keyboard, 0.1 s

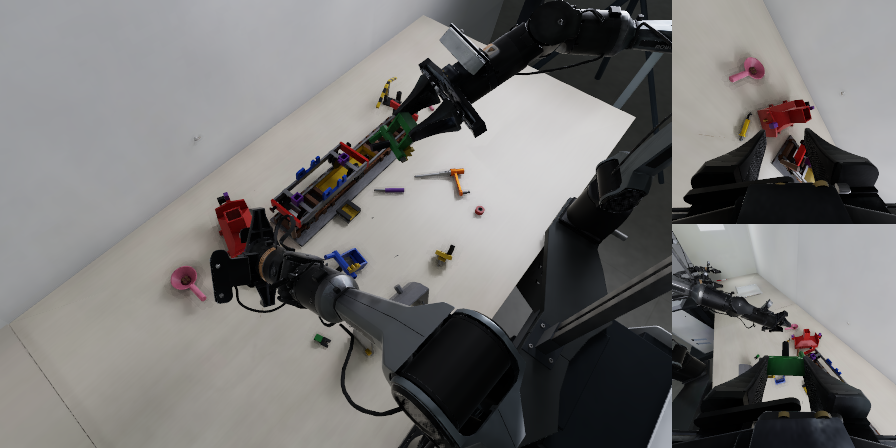R 114 454 460, -82 46 -34, -35 7 93, 44. L -157 651 342, -50 67 55, -7 -66 75, 50. Camera 797, 0 85 52, 100 0 0

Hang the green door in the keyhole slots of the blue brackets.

R> x44 L> a2 r5 w1 k2 e2 j3
